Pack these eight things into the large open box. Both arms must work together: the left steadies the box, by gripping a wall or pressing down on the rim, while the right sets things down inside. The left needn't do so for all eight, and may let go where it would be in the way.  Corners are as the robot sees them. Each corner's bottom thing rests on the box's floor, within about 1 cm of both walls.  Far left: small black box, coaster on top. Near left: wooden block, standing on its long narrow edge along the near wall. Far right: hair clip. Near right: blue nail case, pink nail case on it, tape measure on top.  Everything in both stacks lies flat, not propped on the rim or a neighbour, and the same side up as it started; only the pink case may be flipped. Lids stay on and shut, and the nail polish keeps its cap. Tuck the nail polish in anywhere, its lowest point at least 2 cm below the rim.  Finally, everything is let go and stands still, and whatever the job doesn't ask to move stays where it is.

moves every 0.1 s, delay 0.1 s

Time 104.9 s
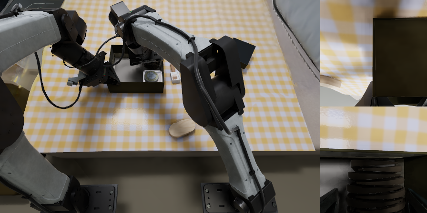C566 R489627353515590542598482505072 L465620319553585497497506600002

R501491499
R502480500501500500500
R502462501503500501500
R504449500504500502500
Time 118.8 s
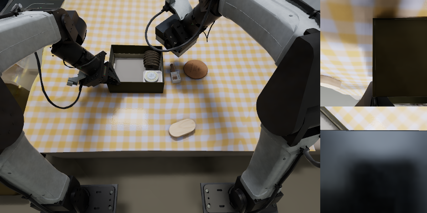C566 R508604353461585535565499576091 L465620319553585497497506600002

R460481488503469502490
R456483487503470503490
R450485484503471503490
R452486484502476503490
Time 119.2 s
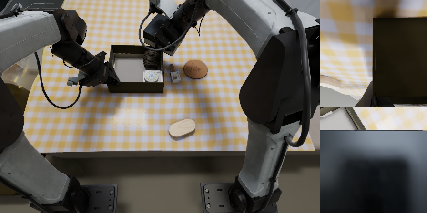C566 R498603353453585525544499590091 L465620319553585497497506600002

R452492483502476504490
R454497484502477504490
R460497487502480504490
R462499487502480504490
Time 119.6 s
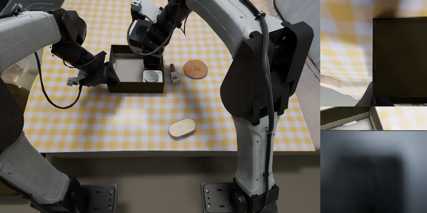C566 R486607350449585515526499596091 L465620319553585497497506600002

R466497487502481504490
R469494488502483505490
R472493488502485505490
R476491488501487505490
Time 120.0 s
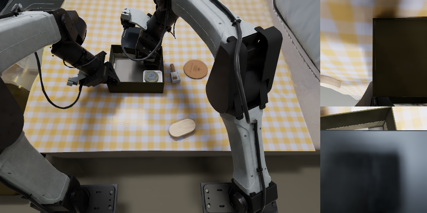C566 R480612349447584508513499599091 L465620319553585497497506600002

R478489489501488504490
R479488490501489504490
R480489488501490504490
R480490486500490504490
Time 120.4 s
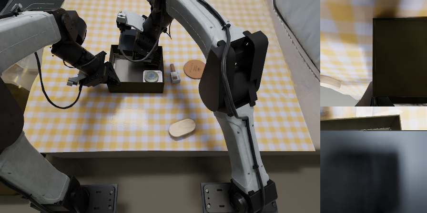C566 R477613349445584506507497600091 L465620319553585497497506600002

R480490486500490504490
R480490488500491504490
R483489488500492504490
R486487488500493504490
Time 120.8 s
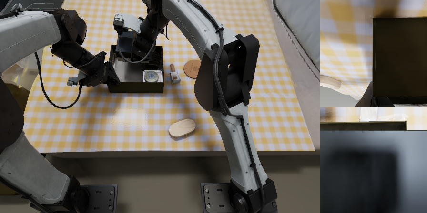C566 R474614349445583503502497600091 L465620319553585497497506600002

R488485488500494504490
R488484489500495504490
R488484490500495504490
R488484490500495504490
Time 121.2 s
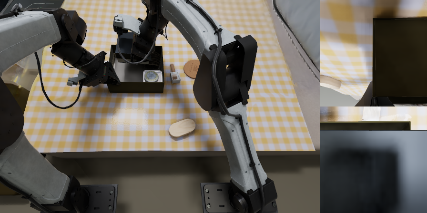C566 R474614348445583502501498600091 L465620319553585497497506600002

R489487491500496503490
R492494492500497502490
R497499495
hold
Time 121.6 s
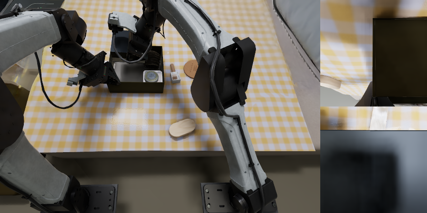C566 R471611346442582500497497600091 L465620319553585497497506600002

R503499500
R503498501
R502497501
R502497501
